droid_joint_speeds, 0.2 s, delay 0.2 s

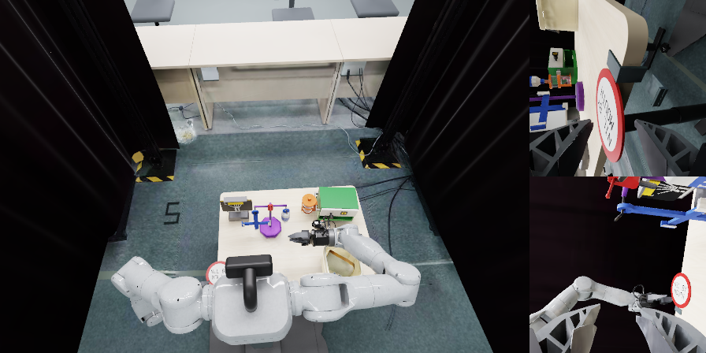R joints -72 -13 33 -95 104 42 61, 285 -162 260, 7 100 -6, 6 -7 -100, 40. L joints 39 -37 71 -72 25 10 79, 175 245 15, 46 -82 -35, -18 30 -94, 40. Camera -155 -43 1414, 56 -1 -83, -5 -100 -2

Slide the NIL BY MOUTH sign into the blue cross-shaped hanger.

[0.00, 0.00, 0.00, 0.00, 0.00, 0.00, 0.00, 0.48, 0.00, -0.07, -0.04, -0.02, -0.03, 0.02, -0.08, 0.49]
